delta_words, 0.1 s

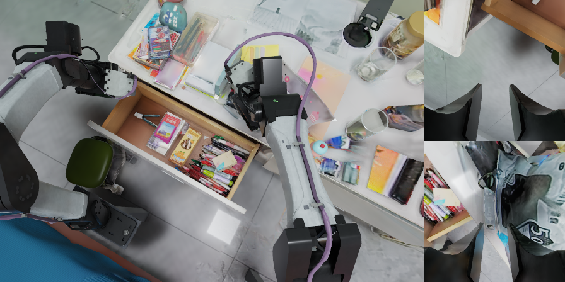R 113 690 252, -12 90 42, 83 -14 54, 30. L -323 694 359, 15 92 35, -14 37 -92, 36. Camera 1028, 0 97 25, 100 0 0

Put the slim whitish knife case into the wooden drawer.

R close 1 L left 2 up 16 near 4 tipaway 1 ccw 1 open 1
